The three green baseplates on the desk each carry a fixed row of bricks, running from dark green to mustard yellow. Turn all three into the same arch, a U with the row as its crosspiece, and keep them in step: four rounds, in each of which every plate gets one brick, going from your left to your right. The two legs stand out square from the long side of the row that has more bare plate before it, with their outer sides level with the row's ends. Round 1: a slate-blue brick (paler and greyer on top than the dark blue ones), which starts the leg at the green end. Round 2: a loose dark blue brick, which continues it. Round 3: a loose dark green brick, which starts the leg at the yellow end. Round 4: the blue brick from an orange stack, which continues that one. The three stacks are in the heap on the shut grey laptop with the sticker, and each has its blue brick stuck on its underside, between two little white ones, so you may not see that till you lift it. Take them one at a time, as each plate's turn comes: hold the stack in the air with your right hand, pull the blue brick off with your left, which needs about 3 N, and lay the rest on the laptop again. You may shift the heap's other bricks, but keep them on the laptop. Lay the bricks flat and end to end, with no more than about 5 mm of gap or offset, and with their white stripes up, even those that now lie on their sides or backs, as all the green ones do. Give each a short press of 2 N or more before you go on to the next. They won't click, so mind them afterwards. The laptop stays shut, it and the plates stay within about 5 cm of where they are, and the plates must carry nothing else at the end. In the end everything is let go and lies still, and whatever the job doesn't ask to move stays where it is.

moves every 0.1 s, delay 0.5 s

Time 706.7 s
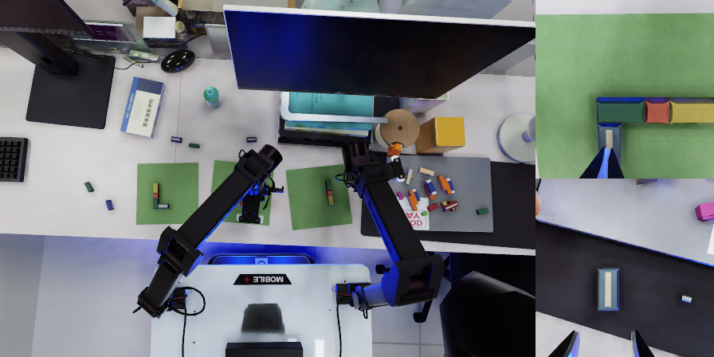C584 R586735271548587510523498403032 L495738256498596474400501509000

R507512503
R505511502
R503508502
R502506501
R501504501
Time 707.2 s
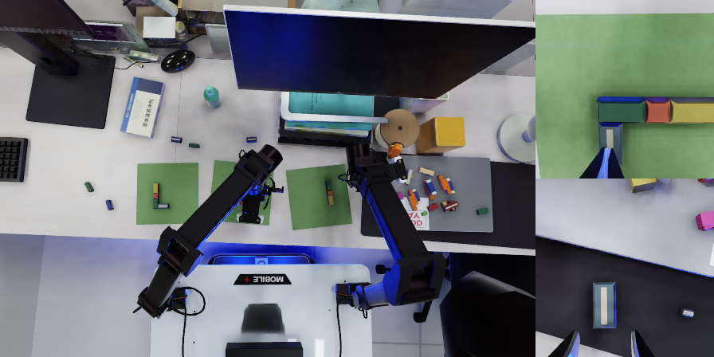C584 R590738272548587510522500402032 L496738256498597474400501509000

R501503500
R500503500
R500503500
R500503500
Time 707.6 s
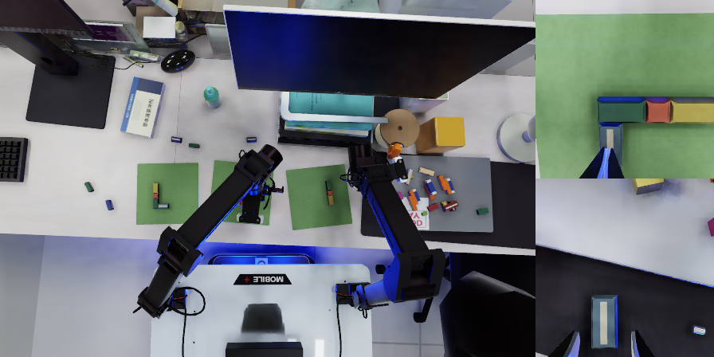C584 R591741272548587511522500402032 L496738256498597474400501509000

hold
hold
hold
hold
R500500500500500500468 L496492504500495502532
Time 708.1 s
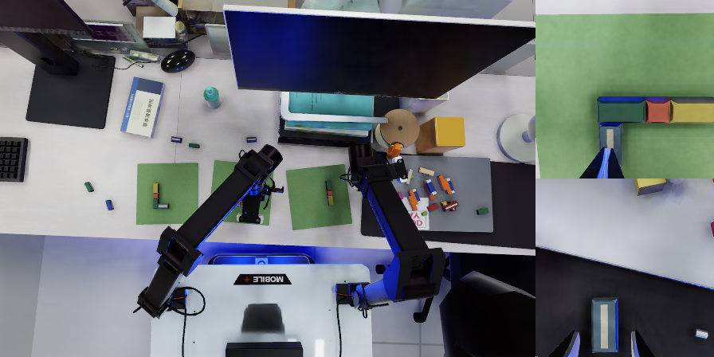C584 R591741272548587511522500402032 L496738256498597474400501509000

R500500500500500500468 L492484508501490503532
R500500500500500500482 L483485514502475507523
R500500500500500500487 L475491518504463511505
R500499500500500500487 L472493521505456513500
R500499500500500500487 L473494521506454513500
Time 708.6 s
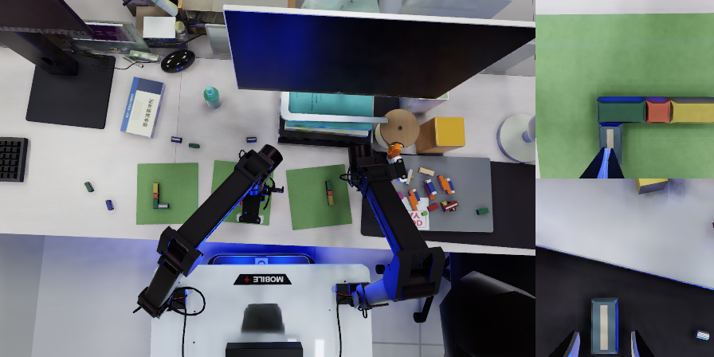C584 R591741272548587511522499403019 L496736256499597474400501508009

L476496518506454512500
L477496518507454512500
R496490499 L478497518507454511500
R491480498 L479498518507453511500
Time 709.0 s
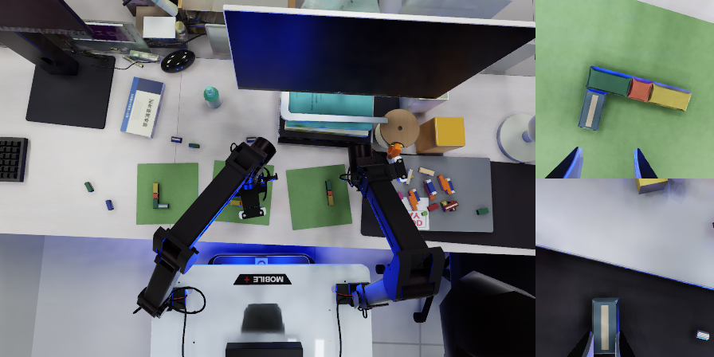C584 R591741272548587511522499403014 L489732262498597477405491469032

R468474495500503502490 L480497518508453510500
R447473492500505503490 L480497517508453510500
R432484488500507502490 L480498516508453509500
R431496485499508502490 L480498517509453509500
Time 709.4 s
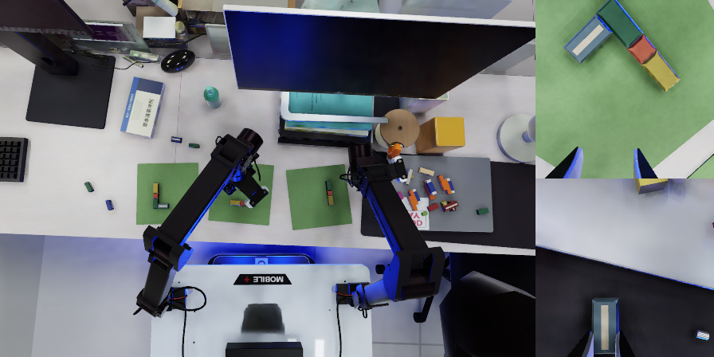C584 R591741272548587510523499403014 L481731268495598481439482423032

R433505484498509500490 L480499517509453509500
R435507486499509499490 L481498517509453508500
R454510489500508499490 L481499517509453508500
R473513491500506499490 L480501516509453508500
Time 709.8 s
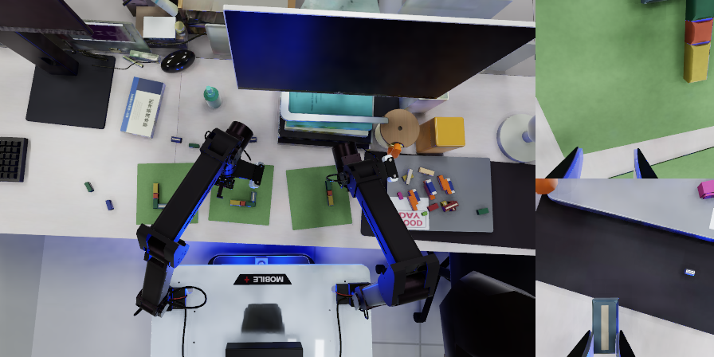C584 R577732271548587510522500402014 L475730273492599485486484402032

R491507495500505500490 L480502515508453508500
R497502497500503500490 L480501516509453507500
R499499498 L479501516509453507500
R499500498 L479501516509453507500
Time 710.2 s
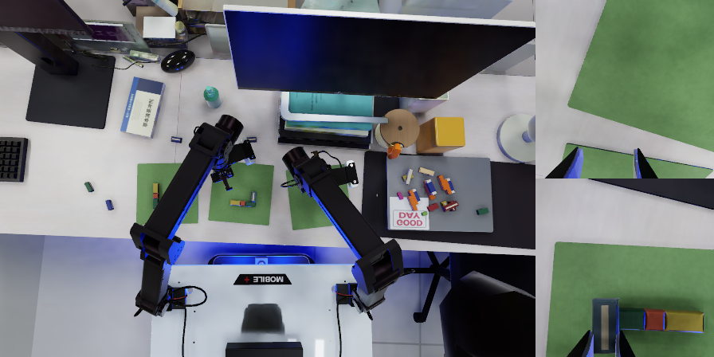C584 R549734267549587507516499401014 L468728278490599490549497413032

R499500498 L478502515510453507500
R499499498 L478501515510453507500
R500500498 L478501517511453506500
L477502517511453506500
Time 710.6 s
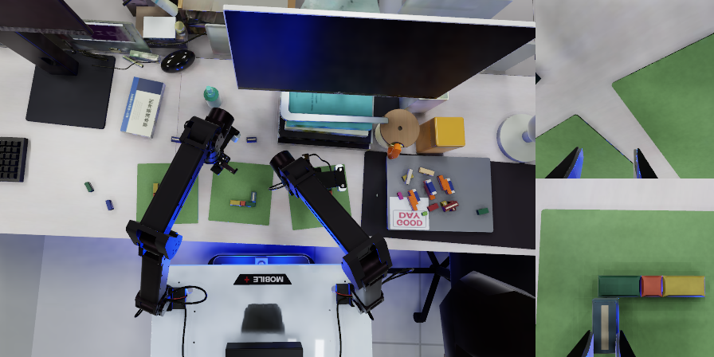C584 R547736266550586505512499401014 L462728283487599493588509454032

L476502517511453506500
L475502517511453506500
L474502517512453506500
L473503518512453505500
